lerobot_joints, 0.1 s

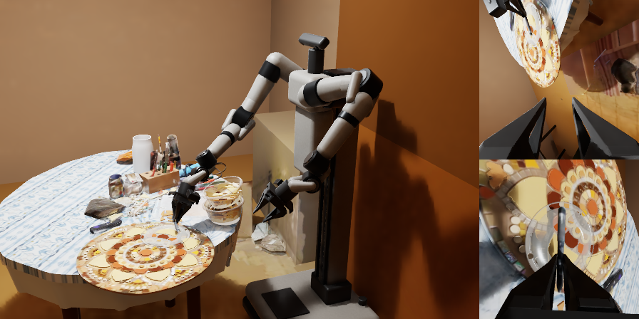R joints -31 -5 -47 -58 -31 23 -31, 579 110 53, 47 41 -78, 87 -6 49, 9. L joints -7 113 -36 -116 -18 -19 7, 374 405 175, 63 -28 -72, -66 31 -69, 40. Camera 922 1696 870, -33 -88 -34, -94 35 0
{"right_j1.pos": -30.6, "right_j2.pos": -4.7, "right_j3.pos": -47.4, "right_j4.pos": -58.0, "right_j5.pos": -31.3, "right_j6.pos": 23.2, "right_j7.pos": -30.7, "right_grip.pos": 10, "left_j1.pos": -7.4, "left_j2.pos": 113.1, "left_j3.pos": -36.0, "left_j4.pos": -115.6, "left_j5.pos": -17.8, "left_j6.pos": -18.8, "left_j7.pos": 7.0, "left_grip.pos": 44}

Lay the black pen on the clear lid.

{"right_j1.pos": -29.2, "right_j2.pos": -7.7, "right_j3.pos": -44.8, "right_j4.pos": -51.8, "right_j5.pos": -34.4, "right_j6.pos": 19.8, "right_j7.pos": -28.6, "right_grip.pos": 0, "left_j1.pos": -7.8, "left_j2.pos": 113.1, "left_j3.pos": -35.8, "left_j4.pos": -115.7, "left_j5.pos": -17.6, "left_j6.pos": -19.4, "left_j7.pos": 7.4, "left_grip.pos": 45}
